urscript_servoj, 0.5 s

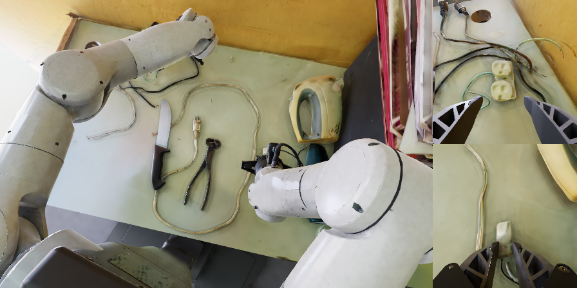R joints 27 -86 -80 -118 157 -30 -15, 390 -129 23, 51 14 -85, 28 -96 1, 18. L joints 9 -73 21 -41 -160 -27 82, 553 305 60, 7 59 -80, 99 -11 0, 53. Camera 174 -69 842, 24 11 -97, 42 -91 0
servoj([0.4705, -1.4953, -1.3972, -2.0670, 2.7368, -0.5258, -0.2591]) # right
rq_move(198) # right
servoj([0.1632, -1.2785, 0.3606, -0.7203, -2.7991, -0.4751, 1.4247]) # left
rq_move(90) # left

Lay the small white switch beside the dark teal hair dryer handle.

servoj([0.4554, -1.5023, -1.4031, -2.0578, 2.7403, -0.5332, -0.2546]) # right
rq_move(152) # right
rq_move(88) # left
